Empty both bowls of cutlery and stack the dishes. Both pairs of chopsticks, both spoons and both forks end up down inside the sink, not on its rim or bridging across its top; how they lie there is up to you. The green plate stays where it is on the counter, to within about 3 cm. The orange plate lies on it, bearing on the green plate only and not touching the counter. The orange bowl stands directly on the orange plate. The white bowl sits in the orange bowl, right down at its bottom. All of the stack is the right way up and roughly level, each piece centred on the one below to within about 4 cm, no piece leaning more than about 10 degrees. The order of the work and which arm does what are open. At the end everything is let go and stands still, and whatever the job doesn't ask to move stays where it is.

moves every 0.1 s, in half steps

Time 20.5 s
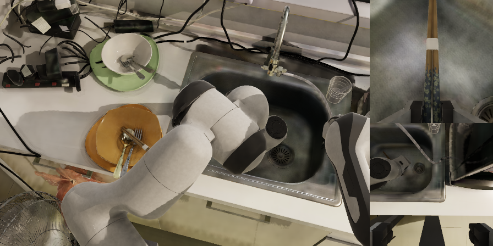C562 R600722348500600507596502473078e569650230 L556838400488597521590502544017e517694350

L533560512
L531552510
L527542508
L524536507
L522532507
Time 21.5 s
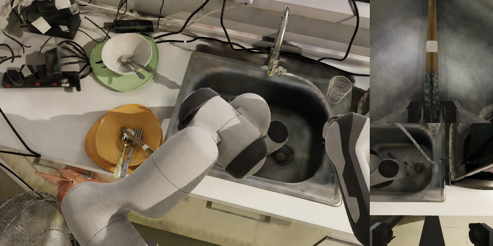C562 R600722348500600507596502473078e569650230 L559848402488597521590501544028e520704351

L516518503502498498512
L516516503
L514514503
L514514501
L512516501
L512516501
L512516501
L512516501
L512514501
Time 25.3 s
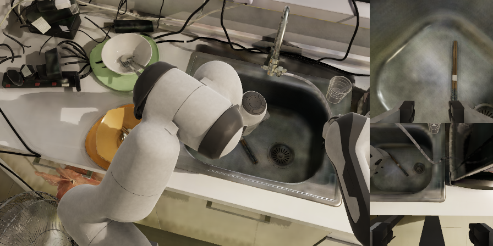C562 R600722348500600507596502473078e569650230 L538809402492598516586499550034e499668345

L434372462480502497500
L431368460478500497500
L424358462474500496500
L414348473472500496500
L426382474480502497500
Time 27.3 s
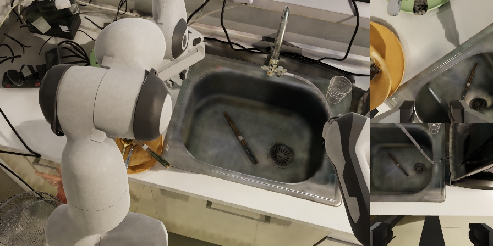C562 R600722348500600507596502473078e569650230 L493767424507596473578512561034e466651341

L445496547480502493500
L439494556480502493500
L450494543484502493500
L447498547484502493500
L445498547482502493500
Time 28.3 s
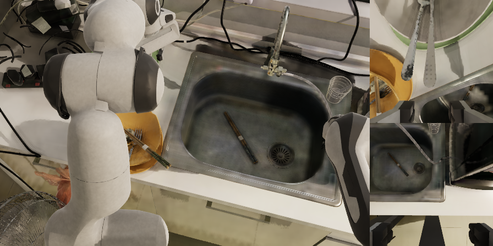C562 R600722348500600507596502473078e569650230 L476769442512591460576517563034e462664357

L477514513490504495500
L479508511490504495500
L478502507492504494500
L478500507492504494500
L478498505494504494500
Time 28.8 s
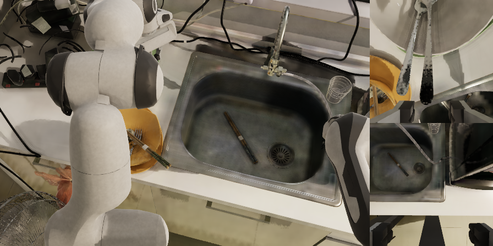C562 R600722348500600507596502473078e569650230 L474772445513589457576519562034e461668362

L478498505494504494500
L482496501494504494500
L486494497494504494500
L488492495494504494500
L488488493494504496500
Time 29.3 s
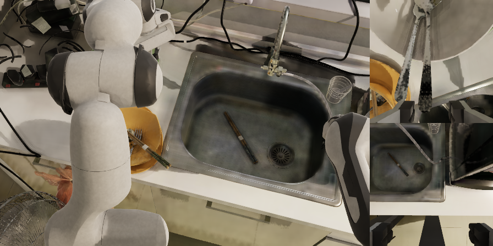C562 R600722348500600507596502473078e569650230 L473774447514589457576519562034e461670363

L488488493494504496500
L488486493494504496500
L487488491496504496500
L487488491496504496500
L487488491496504496500
L487488491496504496500
L487488491496504496500
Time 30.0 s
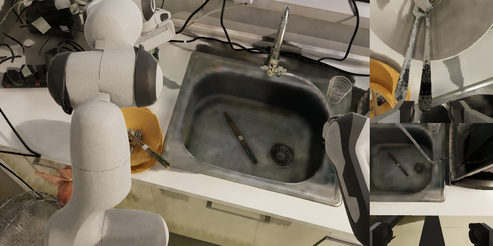C562 R600722348500600507596502473078e569650230 L473773447514589456576519562034e461671364

L487488491496504496500
L490490493496502496500
L492490494
L498492496
L502494496
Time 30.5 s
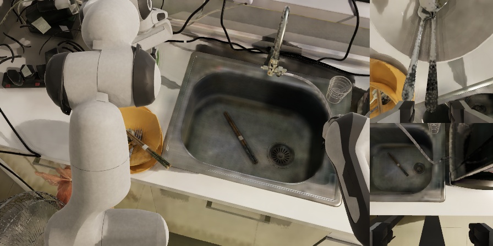C562 R600722348500600507596502473078e569650230 L471773446514588455577519561034e460671364

L504496496
L504496496
L504496496
L504496496
L504496496
L504496498
L502496498
L500496498
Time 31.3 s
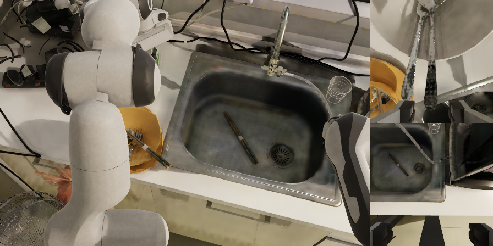C562 R600722348500600507596502473078e569650230 L471772446515588454577519561034e460670364

hold
hold
hold
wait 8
L504516492
L505526486
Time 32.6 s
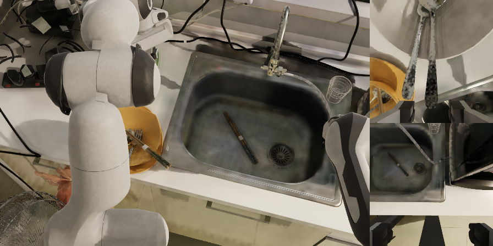C562 R600722348500600507596502473078e569650230 L471772446515588454577519561034e460670363

L505530484
L507534486
L505532488
L506532492
L504526494
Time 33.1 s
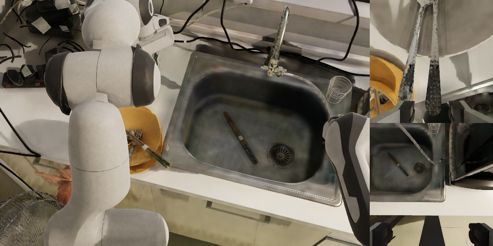C562 R600722348500600507596502473078e569650230 L472776443515587453577520561034e460670363

L504526494
L504526494
L504524496
L506522496
L504520498
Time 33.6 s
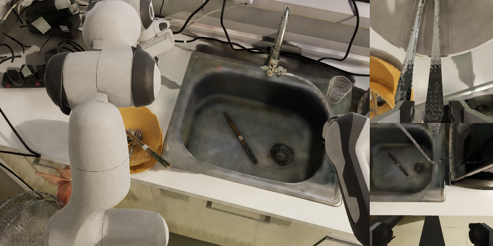C562 R600722348500600507596502473078e569650230 L472778441515587453577520561034e460670363

L504518500
L504516502
L502514502
L502512504
L502512504
L502512504
L502512504
L502512504
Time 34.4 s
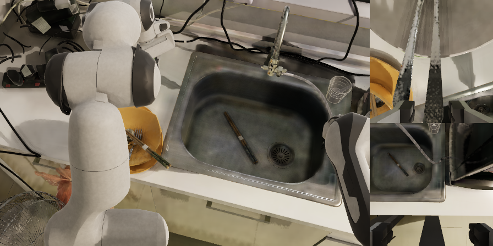C562 R600722348500600507596502473078e569650230 L472779441515587453577519561034e460670363

L502512502
L502508500
L502506500
hold
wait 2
L500502502500500500495
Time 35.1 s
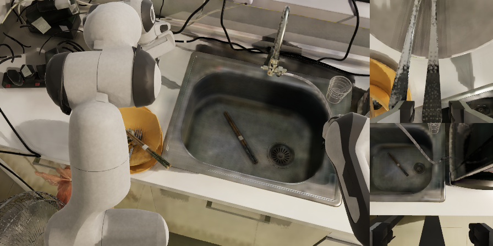C562 R600722348500600507596502473078e569650230 L473780441515588454577519561032e460670363

L500502500500500500495
L500502500500500500491
L498502500500500502491
L498502500500500502495
L498502502500500502491
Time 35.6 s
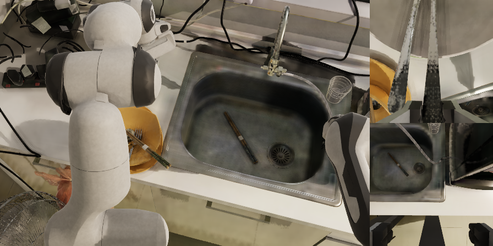C562 R600722348500600507596502473078e569650230 L473780441515588454577519561019e460670363

L498502500500500502495
L498502500500500502495
L502478498512502501495
L508452494524504503506
L511428485534504504500
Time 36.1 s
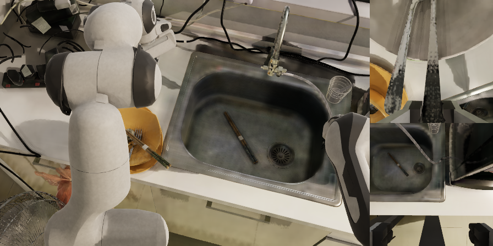C562 R600722348500600507596502473078e569650230 L474779443515591460577514562019e461668361

L513406475540504504500
L512394467542506503500
L510394461542506503500
L504424464528504504500
L500456470516502503500
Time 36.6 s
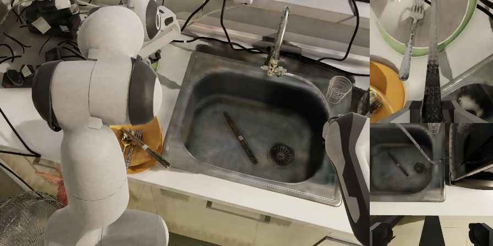C562 R600722348500600507596502473078e569650230 L477763441513598483578500562019e462654346

L497482478506502504500
L495498490
L498502496
hold
hold
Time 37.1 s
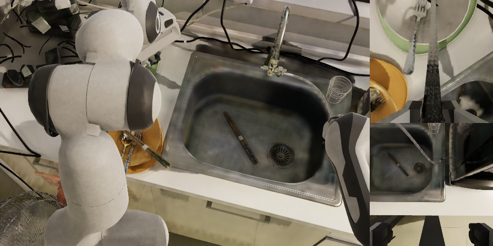C562 R600722348500600507596502473078e569650230 L477762438513598485578500562019e462652343

L498498502
L498496502
L498498502
L498498502
L496498502
L496498502
L496498502
L519504483502504502500
L542510465502506504500
L563514446504508504500
L555508451502506504500
L557504445504504504500
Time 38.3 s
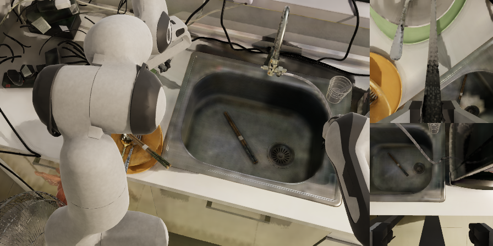C562 R600722348500600507596502473078e569650230 L485766433512598485581499558019e464651341

L555502443504504506500
L560504438506504506500
L547500449504502506500
L549502447504502506500
L551502445504502506500
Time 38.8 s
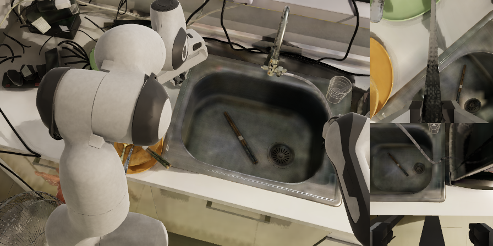C562 R600722348500600507596502473078e569650230 L496768424510599487583499555019e467649337

L559506440506504506500
L547502451504502506500
L549504449504502506500
L553504447504504506500
L559506442506504508500
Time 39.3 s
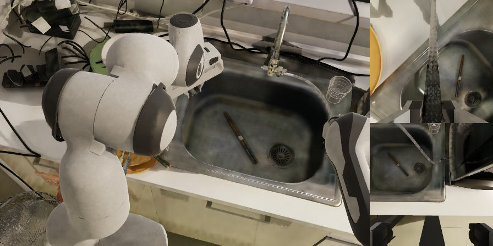C562 R600722348500600507596502473078e569650230 L507771415509599488585498552019e469648333

L547502453506504508500
L549506453506504508500
L549510453506504508500
L557518449506506508500
L544514459506504508500
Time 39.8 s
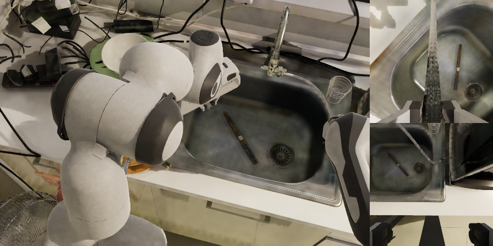C562 R600722348500600507596502473078e569650230 L518775405507599490587498549019e472648332

L548524463506504506500
L550534467506506506500
L556546467506506508500
L547542477504504506500
L549558483504504506500
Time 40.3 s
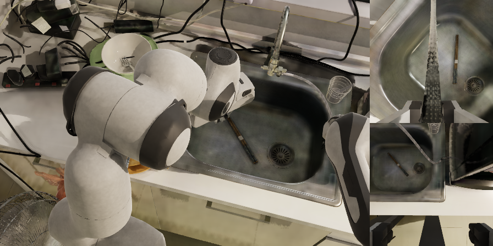C562 R600722348500600507596502473078e569650230 L527780398505600493589498545019e476649332

L547570489504506506500
L552582491506506506500
L544568495504504506500
L542576503502504506500
L541580514504504506500
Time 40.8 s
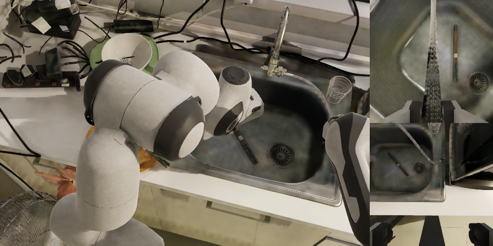C562 R600722348500600507596502473078e569650230 L534791393503600495591499542019e483654338

L545590519504506506500
L539576522504504504500
L539584522504504504500
L539590524504504504500
L541598524504504504500
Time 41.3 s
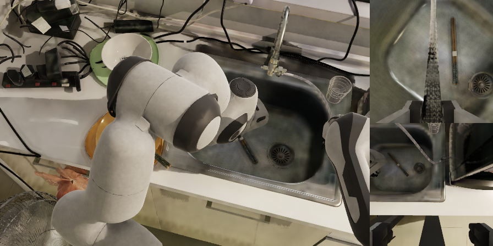C562 R600722348500600507596502473078e569650230 L539804394502600497592499538019e490662346

L535580522
L537586524
L536590526504502504500
L538600530504502504500
L532584526
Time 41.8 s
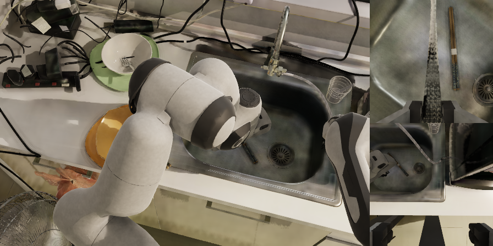C562 R600722348500600507596502473078e569650230 L543818395501600498593499536019e498673352

L532590526
L532594528
L532602532
L528586530
L526586529
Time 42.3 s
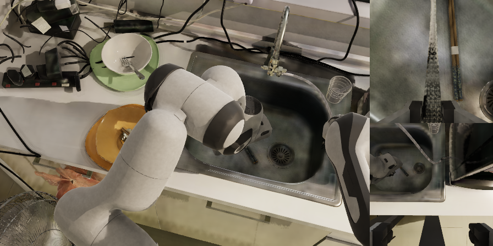C562 R600722348500600507596502473078e569650230 L546832397501600498593500536019e504685357

L526582529
L526576527
L524570525
L521562523
L519554521
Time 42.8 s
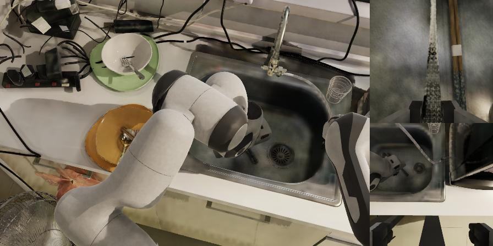C562 R600722348500600507596502473078e569650230 L548842399501600498593500536019e507695360

L517542519
L517536519
L517534517
L517534515
L517534515
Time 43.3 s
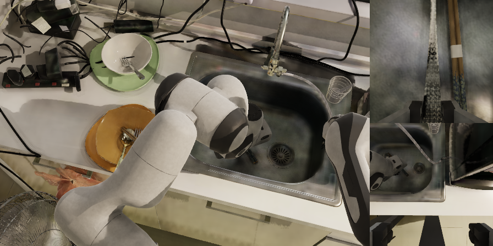C562 R600722348500600507596502473078e569650230 L549846400501600498593500536019e508699361

L517536513
L515530513504498502516
L513526513504498502516
L513520511502498502511
L513518511
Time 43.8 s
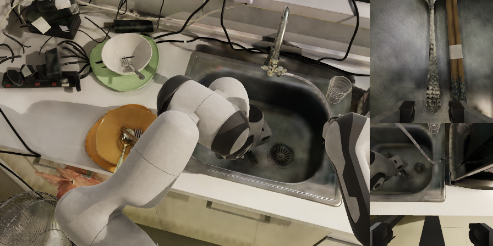C562 R600722348500600507596502473078e569650230 L550848400501600499594500535034e509701361

L511516509
L511518509
L508518508
L508518508
L508518508
L508518508
L508518508
L508516508
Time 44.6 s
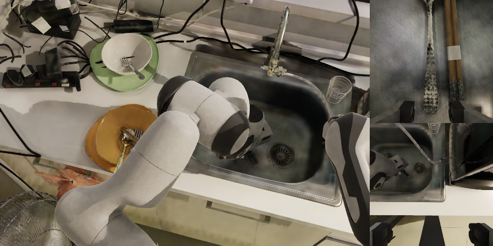C562 R600722348500600507596502473078e569650230 L551849401501600499593499536034e509702361

L506512506
L502508504
hold
hold
hold
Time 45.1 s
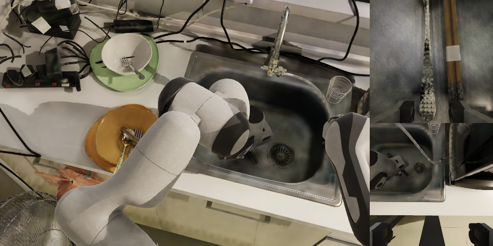C562 R600722348500600507596502473078e569650230 L551851402501600500593499536034e509704361

hold
hold
hold
hold
hold
